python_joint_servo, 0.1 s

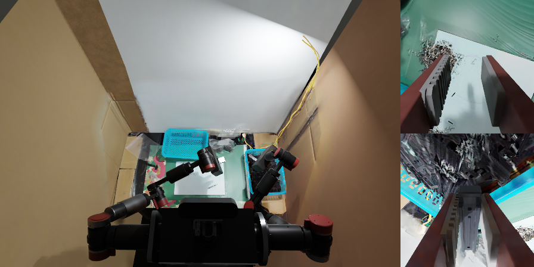R joints 131 -118 -56 -99 -33 108 97, 437 -292 137, 27 10 -96, -74 66 -14, 14. L joints -123 -117 151 -73 -15 91 3, 413 -65 134, 17 -29 -94, -95 -32 -7, 23. Camera -96 9 1381, 50 2 -87, 1 -100 -2
right.servo_j([2.289, -2.064, -0.983, -1.735, -0.575, 1.880, 1.698])
right.gripper.move(0.014)
left.servo_j([-2.146, -2.034, 2.629, -1.274, -0.265, 1.590, 0.055])
left.gripper.move(0.023)

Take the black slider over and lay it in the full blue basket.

right.servo_j([2.207, -2.080, -0.965, -1.816, -0.599, 1.812, 1.794])
right.gripper.move(0.000)
left.servo_j([-2.020, -2.066, 2.640, -1.367, -0.173, 1.738, -0.025])
left.gripper.move(0.022)
